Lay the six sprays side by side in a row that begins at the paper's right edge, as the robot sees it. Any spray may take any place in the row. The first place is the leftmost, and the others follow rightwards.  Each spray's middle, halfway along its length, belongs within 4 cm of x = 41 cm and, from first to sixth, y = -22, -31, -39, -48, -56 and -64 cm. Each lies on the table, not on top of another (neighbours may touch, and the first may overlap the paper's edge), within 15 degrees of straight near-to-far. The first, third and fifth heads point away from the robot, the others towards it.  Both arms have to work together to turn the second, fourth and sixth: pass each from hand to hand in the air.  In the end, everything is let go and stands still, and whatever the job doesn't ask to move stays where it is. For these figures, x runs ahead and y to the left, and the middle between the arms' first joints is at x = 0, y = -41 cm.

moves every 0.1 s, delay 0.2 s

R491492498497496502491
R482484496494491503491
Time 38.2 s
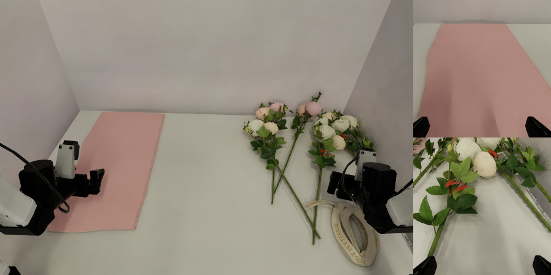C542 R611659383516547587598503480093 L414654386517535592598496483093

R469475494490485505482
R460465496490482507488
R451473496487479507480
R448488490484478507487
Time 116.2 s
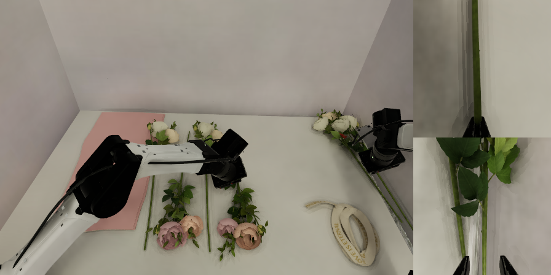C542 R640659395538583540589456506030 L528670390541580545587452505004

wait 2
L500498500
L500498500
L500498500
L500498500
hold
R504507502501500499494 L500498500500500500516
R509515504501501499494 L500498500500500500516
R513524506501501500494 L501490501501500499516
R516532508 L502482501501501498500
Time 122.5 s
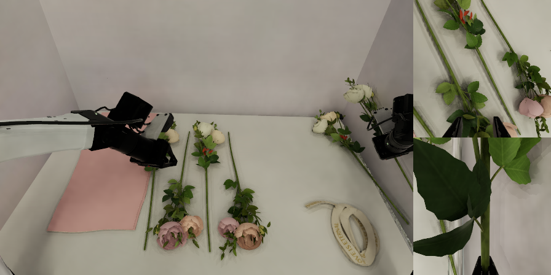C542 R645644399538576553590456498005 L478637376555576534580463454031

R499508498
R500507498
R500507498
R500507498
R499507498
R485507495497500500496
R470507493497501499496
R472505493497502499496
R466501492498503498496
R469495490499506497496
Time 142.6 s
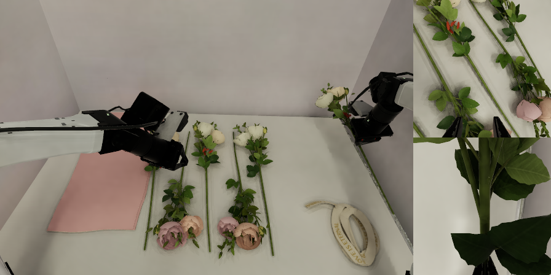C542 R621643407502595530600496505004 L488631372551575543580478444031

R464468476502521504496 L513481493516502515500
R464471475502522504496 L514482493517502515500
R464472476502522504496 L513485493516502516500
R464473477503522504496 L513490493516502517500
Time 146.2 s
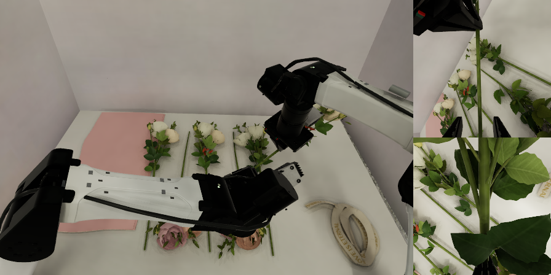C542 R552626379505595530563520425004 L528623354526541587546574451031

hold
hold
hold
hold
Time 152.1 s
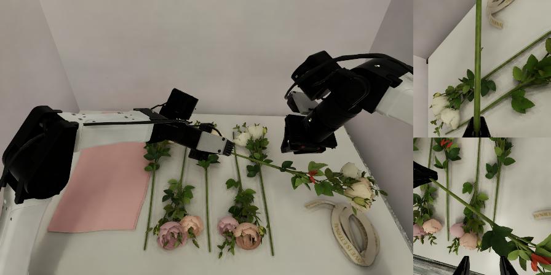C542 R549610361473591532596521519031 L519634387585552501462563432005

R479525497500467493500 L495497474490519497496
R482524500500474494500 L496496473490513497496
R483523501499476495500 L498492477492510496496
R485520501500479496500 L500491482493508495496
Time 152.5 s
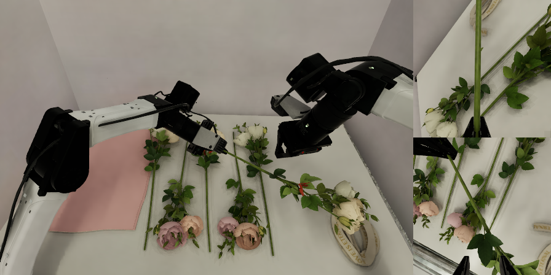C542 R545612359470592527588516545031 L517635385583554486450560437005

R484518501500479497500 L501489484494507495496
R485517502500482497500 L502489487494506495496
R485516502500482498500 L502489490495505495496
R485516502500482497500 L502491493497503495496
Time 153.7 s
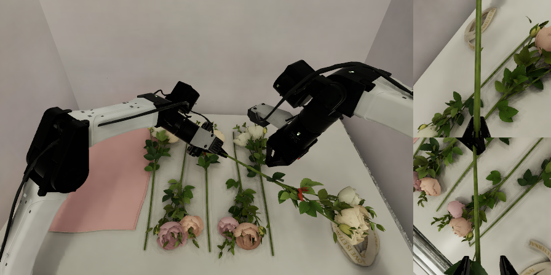C542 R540615357468593519571510570031 L518633381584549477448558437005

R496507502 L499502501
R497502502
R498498501
R499498501
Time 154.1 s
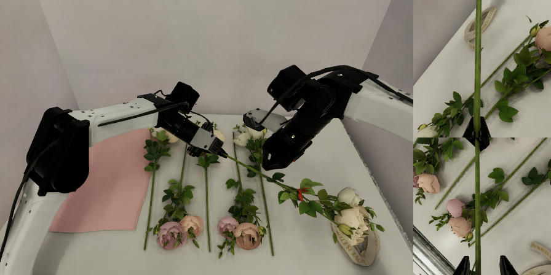C542 R539619358469594516569511571031 L518633381584549477448558437005

hold
hold
hold
R498507498
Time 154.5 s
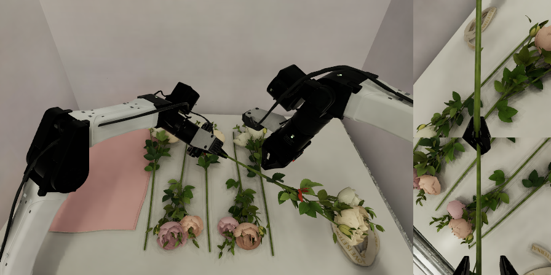C542 R538619358468593516569511572031 L518633381584549477448558437005

R495514496499500499500
R494522495
R496530494497501498500
R499530496497502498500
R501525498498503498500
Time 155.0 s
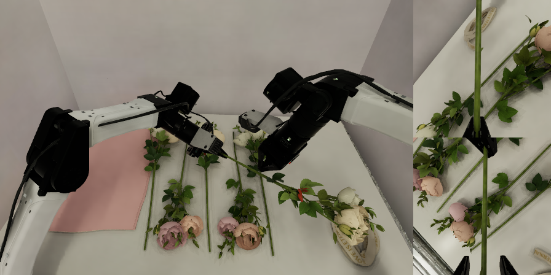C542 R536622357467593516567511574031 L518633381584549477448558437005

R501519499499503499500
R502517498499503499500
R503515498498503499500
R504512498498503498500
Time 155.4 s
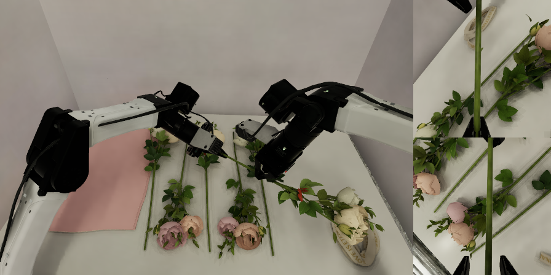C542 R535627357467593516567511574031 L517633381584550477448558437005

R505509498498503498500
R505509497498503498500
R505509497498503498500
R505509497498503498500
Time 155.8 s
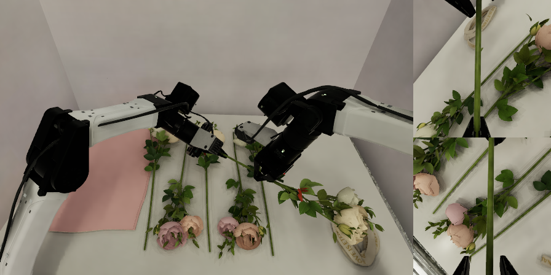C542 R535628357467593516567511574031 L517633381584550477448558437005

R506509496498503498469
R506508497498503498469
R504504498499502499482
R502501497 L501497501
R502501497 L501497501
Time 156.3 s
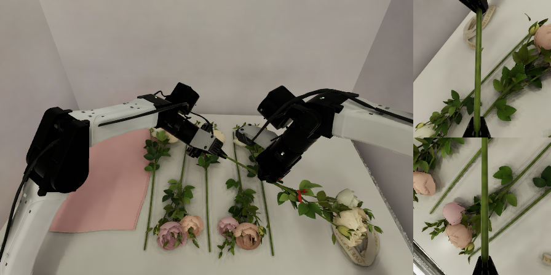C542 R536630357469594516569511572004 L517634381583550477448557436004

R502500497 L502497500
R502500497 L502497500500500499520
R502500497 L502497500500500499520
R502500497 L502497500500500499517
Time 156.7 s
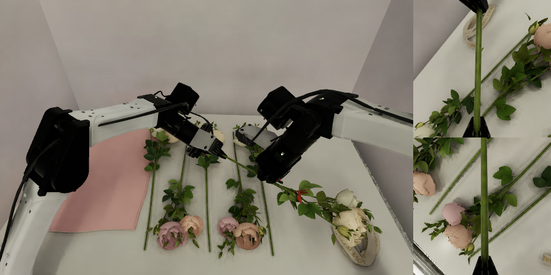C542 R536630357468594516569511572004 L517634381583551477448557436006

R501497499 L501497499
R499496500 L501498499
R499496500 L500498499
R499495501 L495492500502501498500
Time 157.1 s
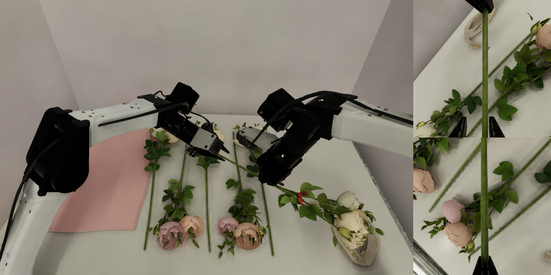C542 R536631356470594514569512571004 L517634381584550478449557436023

R499495501 L490485500503501498500
R504498508501505502497 L483477501504501497505
R510501516501511503497 L477469501505501496505
R517506525500518504497 L474463500505501495506
R523511532499524505497 L473463497505502496500
R525513538499527506497 L473467491502501497500
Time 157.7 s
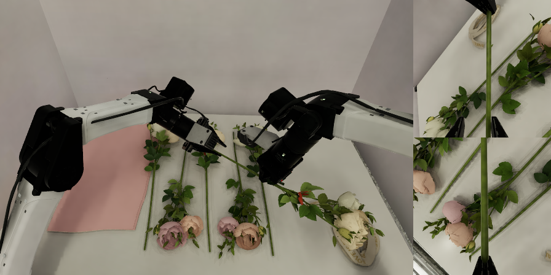C542 R538631357469594516573513567004 L513626384586548481452562438028

R523513539500528507497 L472471486499500499500
R520512538501527507497 L464483484495496500500
R519514537501525506497 L457491485493492500500
R514512531501520505497 L461499488493492500500
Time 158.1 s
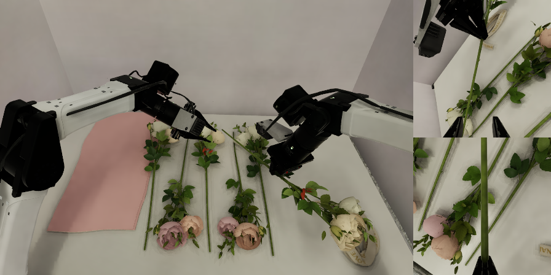C542 R546634367470593522587517546004 L505615383588546485455566440030

R513514529501519504497 L462504493493490499500
R514517528501518503497 L464507496494489498500
R516520528500519502497 L459513494492487498500
R514519525500516501497 L469508497494490498500
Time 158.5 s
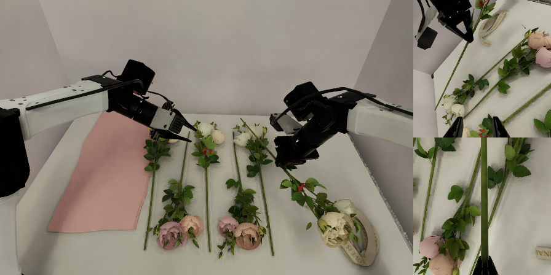C542 R550634373469591529593522530004 L492615380588546491461561431030

R513521526500515500497 L469505499495489497500
R514524526500516499497 L468505499495489497500
R518527528500518499497 L460512494492488497500
R517525525500515498497 L467509497494490498500
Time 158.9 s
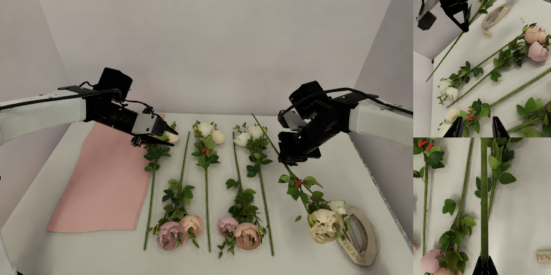C542 R553635378470589533595526518004 L481618379590544500471558424030

R516530522500513498497 L468508497494490497500
R513535521500511498497 L468510495494490498500
R513541520500511498497 L460514493492488498500
R512537518500509497497 L467511495493490498500
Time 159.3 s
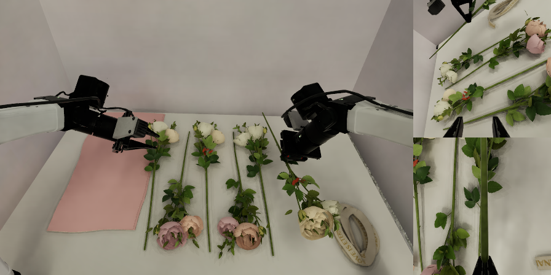C542 R556639383473589536596527507004 L469620378590543509482554418030

R511540517501507497497 L467510496493490498500
R509543516502505498497 L468512494493490498500
R509550515502504498497 L460516492491488498500
R509545513501504497497 L468514493492490498500
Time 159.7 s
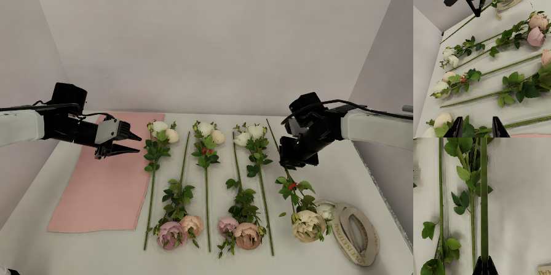C542 R558647385474589537596527502004 L458622378588543518493549413030

R507542513502503498497 L468513493492491498500
R506536514503503498497 L470514491492492497500
R506536513503503498497 L468516490491491497500
R507536511502503498497 L468516489491491498500
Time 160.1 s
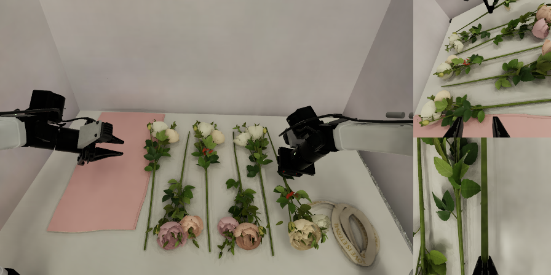C542 R559657385475590536596527501004 L446624378586543527505546411030

R507532510501503497497 L476514489491493498500
R508526509502503497497 L483513488492496498500
R507522510502503498497 L486514488492497498500
R508521508501503497497 L489514488493498498500
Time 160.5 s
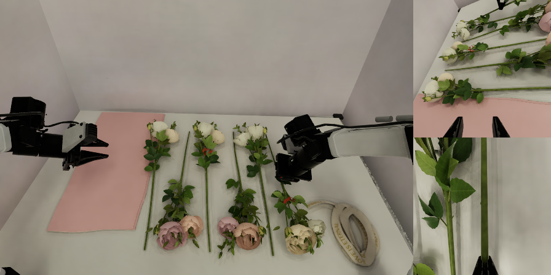C542 R558663386475590537596527501004 L436626378583544534515542410030

R508521507500503497497 L491513489493498498500
R509522505500503497497 L492511489494499498500
R509521505500503497497 L493510489494499498500
R509521505500503497497 L493511489495499498500
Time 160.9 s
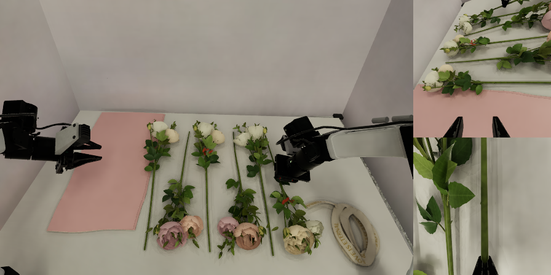C542 R558665387474589538596527501004 L432627377582544537519539410030

R509521505500503497497 L495511489495499498500
R509520504500503497497 L498510489495500498500
R510519504499503497497 L500509491496501499500
R510518504499503497497 L501508491496502499500
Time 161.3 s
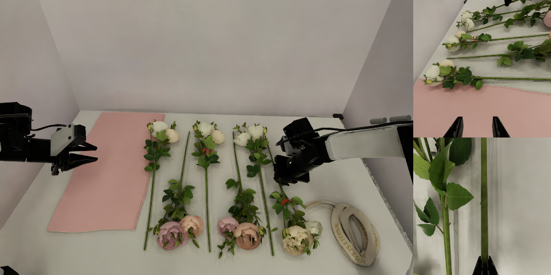C542 R558666387474589538596527502004 L429628377581544538522538410030

R509517504499503497497 L501508491496502499500
R509517504499503497497 L501508492496502498500
R507515503500502497497 L501507493496501498500
R506509502500502497497 L501507494497501498500
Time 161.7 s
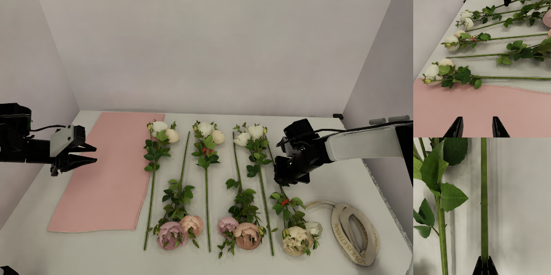C542 R559668387475589538596527500004 L429628376581545538521537410030

R504503501 L502507495497501499500
R502502500 L501506496
R501501499 L501504498
R501501499 L500503500
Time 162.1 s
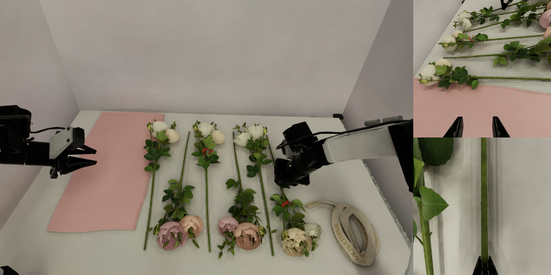C542 R560670388477589539597525499004 L430629375582545536521535409030

L500503500
R501501499 L500502501
L500502501
L500502501
hold
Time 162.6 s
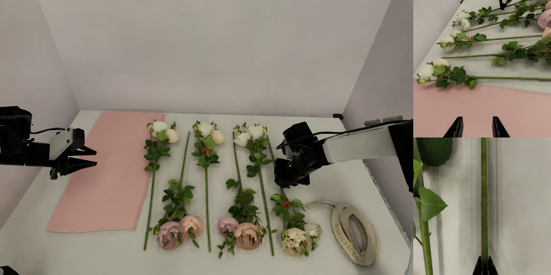C542 R560670388478589539597525499004 L430630374582545535521534408030

hold
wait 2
R500501499499499500517
R500501499499499500517
R500501499500499500514
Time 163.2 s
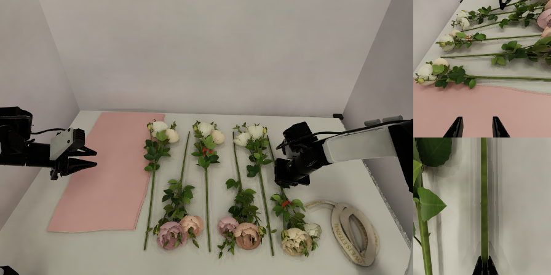C542 R560670388478589539597524499005 L430630374582545535521534408030

R498497502
R498496502
R498497502
R498489503503500502500
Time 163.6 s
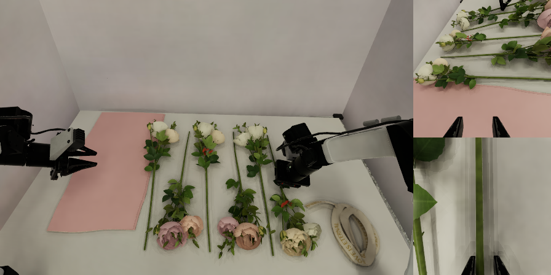C542 R561671388479590537597523498019 L430630374582545535521534408030

R497480505505500503500
R496469507508499504507
R495458509510499505507
R496443508511499505506
R497432507512499505500
R503422506511499505500
R507416506509499504500
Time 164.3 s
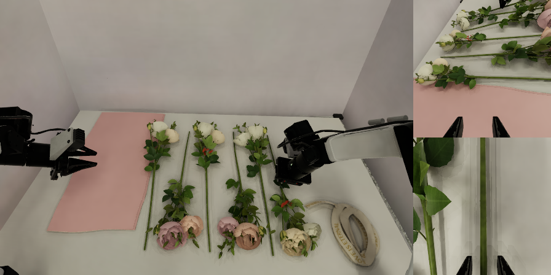C542 R561664387478589540597525499026 L430630374582545535521534408030

R521418504508499504507
R532424499506498503507
R539442490504497502514
R536455486503496502510
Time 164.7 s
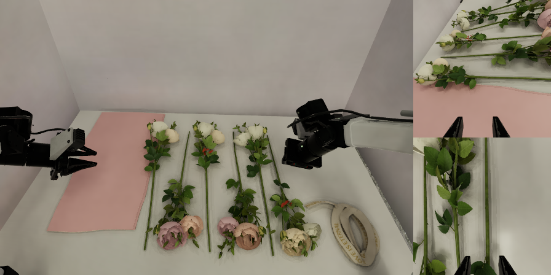C542 R567645390479586546597526497033 L430630374582545535521534408030

R528465486503494503507
R519470488504493504500
R514473490505492504507
R509474491505493504507
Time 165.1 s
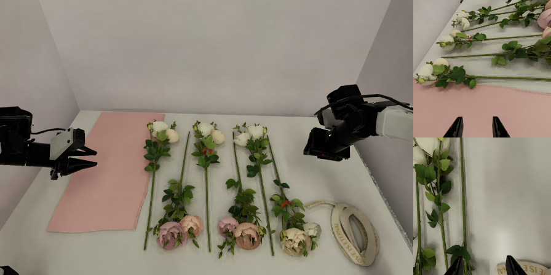C542 R581638387480587545597525494043 L430630374582545535521534408030

R506476492505493503505
R503478493505493503500
R502478495506494503500
R501477496507494504500
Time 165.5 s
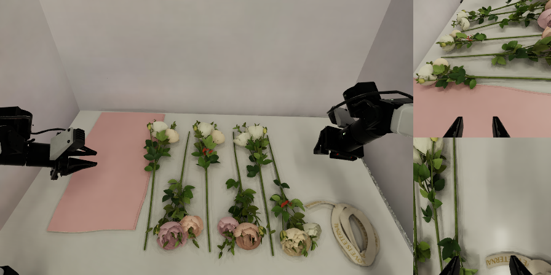C542 R586636385480588543597525495049 L430630374582545535521534408030

R501476497507495504500
R501477497507495504500
R499479497507495504500
R496480498507495504500
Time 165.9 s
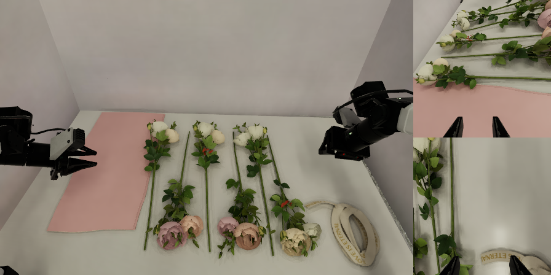C542 R589635384479588543597525495049 L430630374582545535521534408030

R494480498507495503500
R493481498506495503500
R493482498506495503500
R493482499506495503500
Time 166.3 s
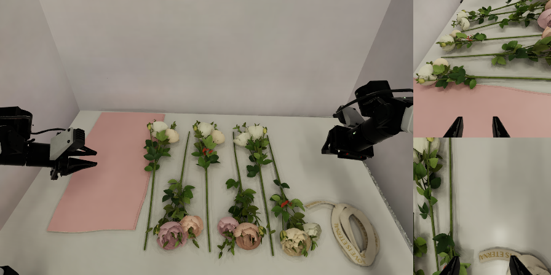C542 R590634384479588543597525496049 L430630374582545535521534408030

R493481500507496504500
R494483500506496503500
R495488501505497503500
R497496502503498501500
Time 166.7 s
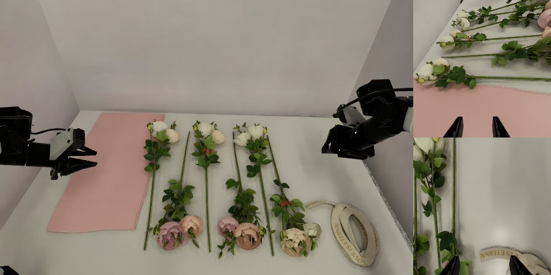C542 R589631383476586546596527499049 L430630374582545535521534408030

R499502503
R500503503
R501504502
R501504501
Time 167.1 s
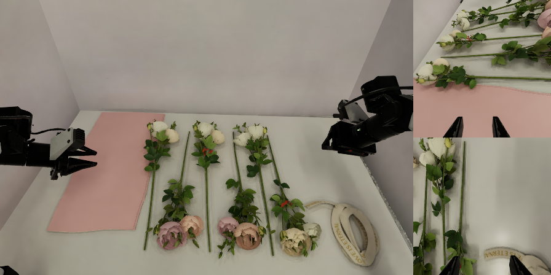C542 R588628383474584548596528502049 L430630374582545535521534408030

R501504500
R501503500
R501503500
R501503500
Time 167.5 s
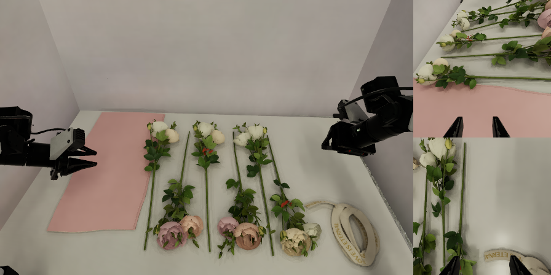C542 R588629384474584548596528502049 L430630374582545535521534408030

R501503500
R501502500
hold
hold
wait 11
